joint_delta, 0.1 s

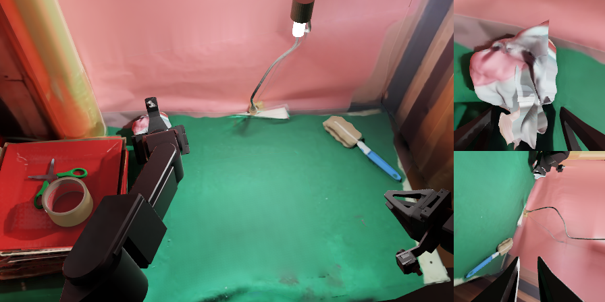R joints -70 84 78 -114 13 16 -7, 436 -316 204, 75 53 -39, 26 31 92, 20. L joints 71 4 -70 20 71 32 -40, 734 104 20, 60 10 -79, 17 -99 0, 74. Camera 92 17 925, 55 -6 -83, -11 -99 0

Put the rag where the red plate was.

R500500500500500500500499 L500500500500500500500499
